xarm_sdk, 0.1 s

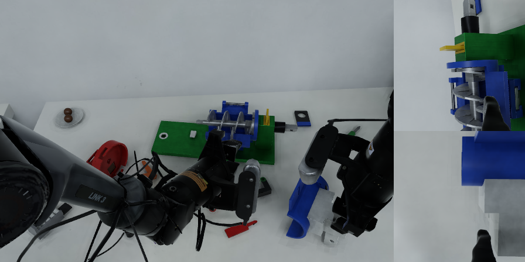R 244 -179 98, 6 11 -99, 85 -53 -1, 49. L 372 -23 83, 77 -53 -36, -36 10 -93, 35. Camera -12 20 547, 69 4 -72, 0 -100 -5
right.set_servo_cartesian([244.2, -179.3, 97.6, -179.7, -7.2, 57.7])
right.set_gripper_position(417)
left.set_servo_cartesian([372.4, -22.8, 82.9, -111.1, -6.4, -122.0])
left.set_gripper_position(301)

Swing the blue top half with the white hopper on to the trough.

right.set_servo_cartesian([245.5, -176.3, 89.5, -179.4, -7.7, 57.8])
right.set_gripper_position(421)
left.set_gripper_position(308)
